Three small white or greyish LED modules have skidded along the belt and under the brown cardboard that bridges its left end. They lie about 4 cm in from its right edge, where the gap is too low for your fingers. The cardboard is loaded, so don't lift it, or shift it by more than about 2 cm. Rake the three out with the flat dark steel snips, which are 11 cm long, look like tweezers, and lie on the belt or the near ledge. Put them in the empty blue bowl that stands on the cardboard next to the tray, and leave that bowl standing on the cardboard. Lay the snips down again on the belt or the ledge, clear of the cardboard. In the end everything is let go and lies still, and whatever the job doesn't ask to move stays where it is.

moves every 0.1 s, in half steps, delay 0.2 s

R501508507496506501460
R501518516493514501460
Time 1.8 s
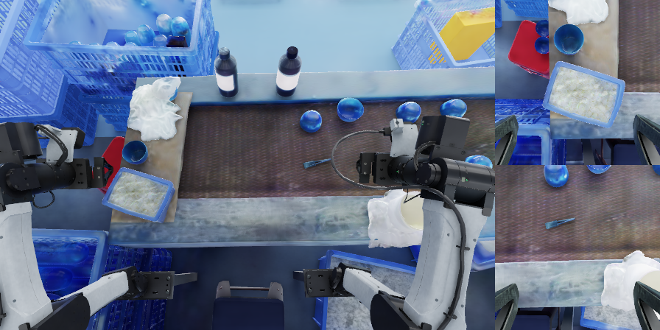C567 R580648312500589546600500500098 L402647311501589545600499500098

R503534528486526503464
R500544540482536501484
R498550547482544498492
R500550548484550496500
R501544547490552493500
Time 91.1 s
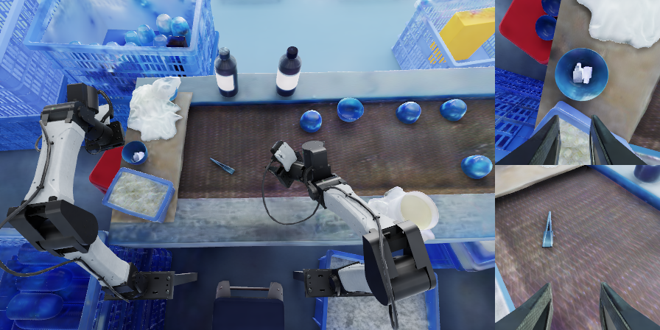C567 R518698335433558547558501582041 L396681345493598521596501528027

L499504501
L499504501
L499504501
L500504503
L501504501
L501506501
L500506500
L500506500
L500506500
L500504500
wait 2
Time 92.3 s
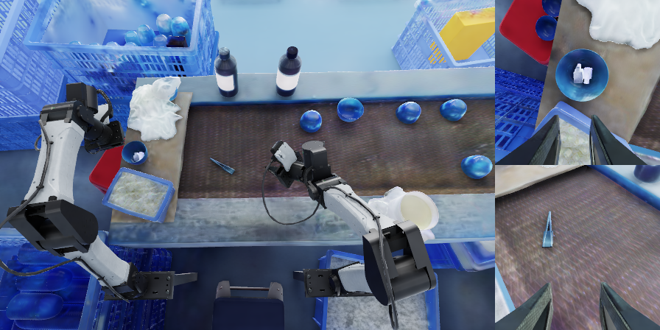C567 R518698335433558547558501582041 L396681345493598521596501529027

hold
hold
hold
hold
hold
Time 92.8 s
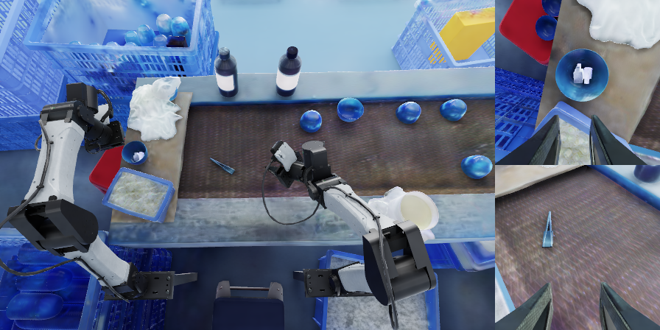C567 R518698335433558547558501582041 L396681345493598521596501529027

hold
hold
hold
hold
hold
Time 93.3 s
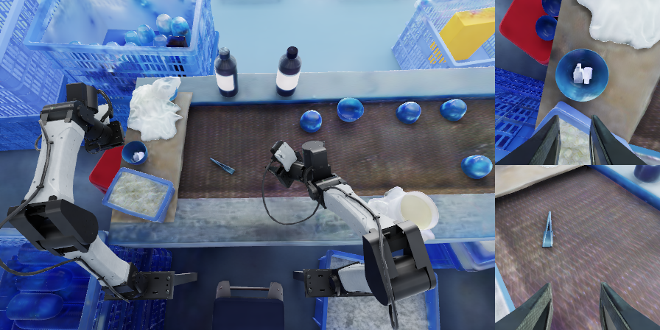C567 R518698335433558547558501582041 L396681345493598521596501529027

hold
hold
hold
hold
hold
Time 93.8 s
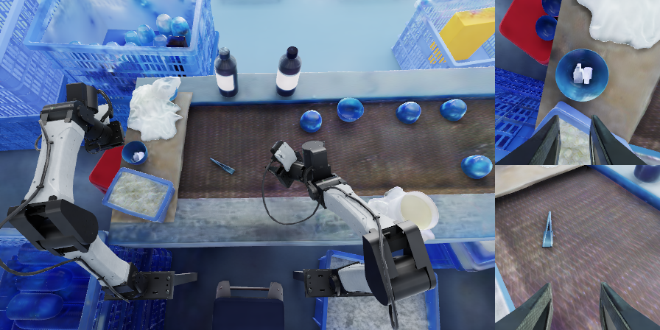C567 R518698335433558547558501582041 L396681345493598521596501529027

done
